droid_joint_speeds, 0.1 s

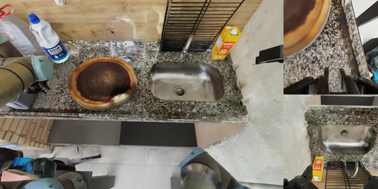R joints 45 -128 111 -96 -71 -40, 371 -358 420, 49 -1 -87, -1 100 -1, 87. L joints 96 -87 119 -121 -89 -67, 430 490 113, -4 1 -100, -96 28 4, 22. Camera 87 -6 745, 46 2 -89, 3 -100 -1

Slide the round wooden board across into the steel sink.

[0.00, 0.00, 0.00, 0.00, 0.00, 0.00, 0.00, -0.18, -0.05, 0.14, -0.10, 0.01, -0.99, 0.74]
